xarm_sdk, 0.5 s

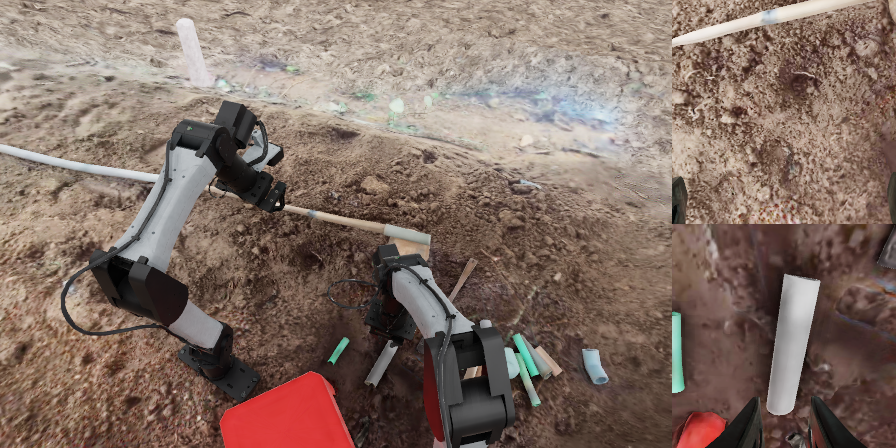R 231 -41 448, -8 0 -100, 15 -99 -1, 25. L 278 313 670, 45 1 -89, 2 -100 0, 98. Camera -143 -142 1254, 56 35 -75, 53 -85 0
right.set_servo_cartesian([231.4, -40.7, 448.3, -179.4, 4.8, 8.9])
right.set_gripper_position(218)
left.set_servo_cartesian([278.4, 312.7, 670.5, -179.7, -26.7, 1.0])
left.set_gripper_position(849)

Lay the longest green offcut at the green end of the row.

right.set_servo_cartesian([253.5, -106.1, 470.2, -179.1, 3.7, 16.6])
right.set_gripper_position(256)
left.set_servo_cartesian([278.4, 312.6, 670.8, -179.7, -26.7, 1.0])
left.set_gripper_position(850)
